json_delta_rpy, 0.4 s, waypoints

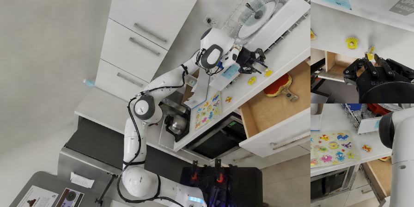R 654 -375 39, -1 2 -100, 49 -87 -2, 32. Camera -26 -774 567, 49 86 -16, 31 -34 -89

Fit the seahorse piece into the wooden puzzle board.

{"arm": {"position": {"x": 3.5, "y": -5.9, "z": -22.9}, "rotation": {"roll": -0.8, "pitch": -0.3, "yaw": 0.1}}}
